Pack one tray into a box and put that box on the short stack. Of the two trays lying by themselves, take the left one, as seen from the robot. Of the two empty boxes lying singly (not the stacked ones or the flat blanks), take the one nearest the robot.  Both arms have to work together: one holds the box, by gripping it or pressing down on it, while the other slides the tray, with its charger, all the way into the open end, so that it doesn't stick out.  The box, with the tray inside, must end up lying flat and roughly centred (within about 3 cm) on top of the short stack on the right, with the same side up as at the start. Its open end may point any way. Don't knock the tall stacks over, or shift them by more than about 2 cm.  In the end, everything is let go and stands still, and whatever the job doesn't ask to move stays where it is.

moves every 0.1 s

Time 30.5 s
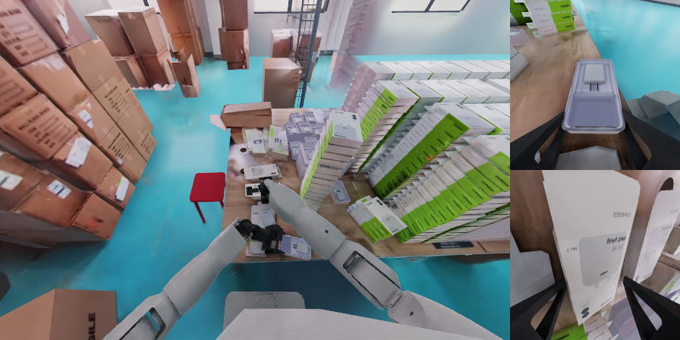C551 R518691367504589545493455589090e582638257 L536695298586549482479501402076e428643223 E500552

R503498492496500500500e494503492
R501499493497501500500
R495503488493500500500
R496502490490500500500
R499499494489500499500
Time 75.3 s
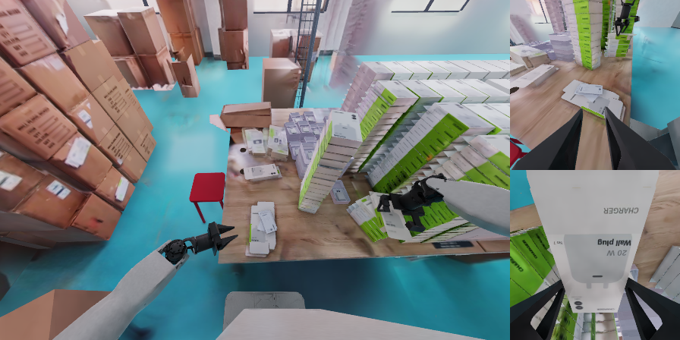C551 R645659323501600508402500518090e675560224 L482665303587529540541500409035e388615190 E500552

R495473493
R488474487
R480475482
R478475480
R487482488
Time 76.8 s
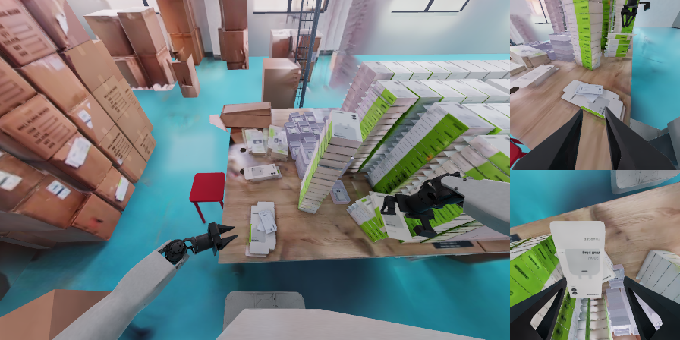C551 R637647315501600507402500517090e677552219 L482665303587529540541500409035e388615190 E500552

R500498500
R500498500
R500498500
R500498500
R500498500
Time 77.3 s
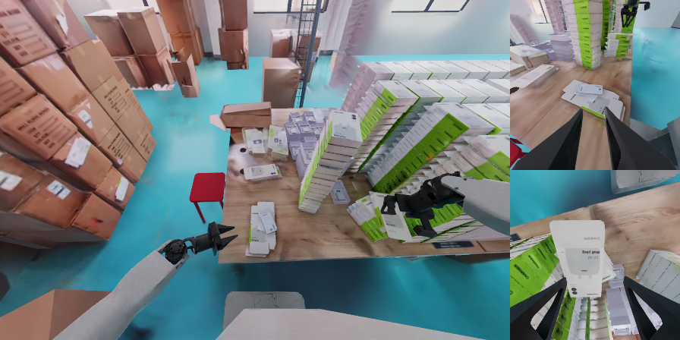C551 R637647315501600508402500517090e677552219 L482665303587529540541500409035e388615190 E500552

R500498500
done
